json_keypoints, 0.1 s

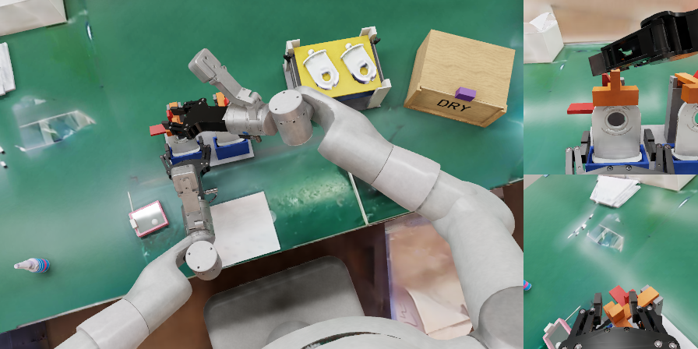R 539 93 162, 45 78 -43, 72 -61 -34, 32. L 503 97 76, 97 -10 -20, -10 -99 0, 66. Camera 173 37 1036, 22 -8 -97, -33 -94 0
{"right": {"points": [484.0, -0.3, 213.9, 519.7, 109.0, 170.9, 557.3, 77.2, 153.0]}, "left": {"points": [385.8, 109.2, 100.1, 498.3, 54.1, 76.6, 507.2, 139.7, 76.1]}}

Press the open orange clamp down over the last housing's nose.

{"right": {"points": [489.7, -9.2, 241.3, 512.3, 112.0, 206.2, 577.3, 57.2, 175.4]}, "left": {"points": [388.5, 109.2, 102.8, 501.1, 51.8, 80.6, 510.4, 141.9, 79.5]}}
